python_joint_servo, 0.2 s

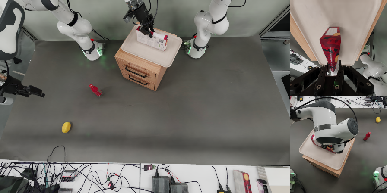R joints -39 10 -43 -85 24 67 37, 198 -447 440, 21 46 -86, -90 43 1, 36. Camera 841 -464 1046, -34 -4 -94, -1 100 -4
arm.servo_j([-0.678, 0.166, -0.751, -1.483, 0.417, 1.173, 0.653])
arm.gripper.move(0.036)

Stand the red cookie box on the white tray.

arm.servo_j([-0.676, 0.163, -0.750, -1.492, 0.415, 1.181, 0.653])
arm.gripper.move(0.037)
